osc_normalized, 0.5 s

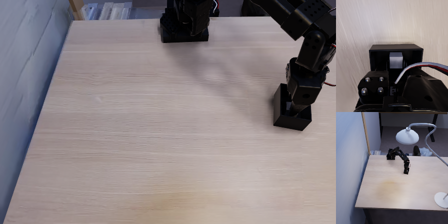R 209 176 22, 12 9 -99, 96 -27 9, 19. Camera 448 -44 408, -52 0 -86, 3 100 -2

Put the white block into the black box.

[-0.025, -0.017, 0.190, -0.007, 0.009, 0.000, 0.57]
